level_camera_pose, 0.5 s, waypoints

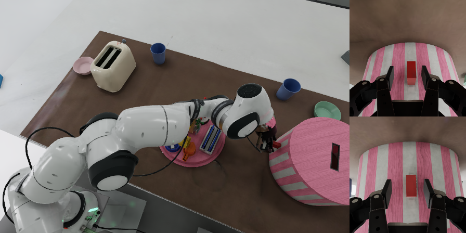R 752 760 94, -71 64 30, -40 -2 -92, 50. L 399 759 237, 52 82 -23, 41 0 91, 50. Camera 859, -1 90 43, 100 1 0
R688690274429564530460498408050 L600690309552582477541500591050

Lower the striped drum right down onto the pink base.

R686690273430564531460500409050 L602689310553582478540499592050
